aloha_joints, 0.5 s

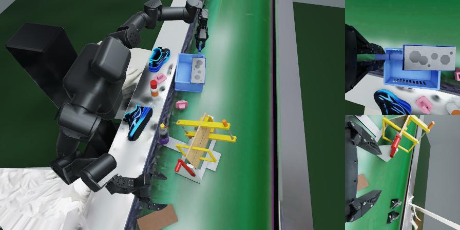R joints 24 -12 -33 -154 -2 70 43, 379 -344 225, 80 20 -57, 26 -97 2, 108. L joints -27 79 -25 -58 -13 -19 -81, 347 683 171, 0 2 -100, -99 -14 0, 18. Camera 441 -513 1197, -13 50 -86, 97 24 -1
[-0.474, 1.376, -0.441, -1.006, -0.223, -0.338, -1.407, 0.17, 0.424, -0.213, -0.568, -2.695, -0.041, 1.228, 0.748, 1.00]

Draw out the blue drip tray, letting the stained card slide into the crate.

[-0.310, 1.574, -0.482, -1.035, -0.125, -0.371, -1.262, 0.00, 0.424, -0.213, -0.568, -2.695, -0.041, 1.228, 0.748, 1.00]
